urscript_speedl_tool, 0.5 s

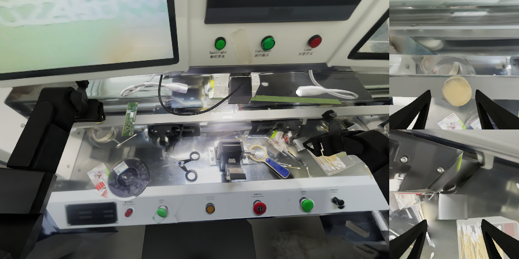R 445 577 281, -14 88 45, 95 -1 31, 72. L -354 509 343, -5 96 29, 100 3 6, 59. Base. Camera 642, 0 87 50, 100 0 0

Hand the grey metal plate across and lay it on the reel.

speedl(in_tool([0.000, 0.000, 0.000, 0.00, 0.00, 0.00]), a=5) # right
rq_move(68) # right
speedl(in_tool([-0.027, 0.000, -0.059, -0.02, 0.31, -0.01]), a=5) # left
rq_move(103) # left
set_base([0.000, 0.000, -0.003])
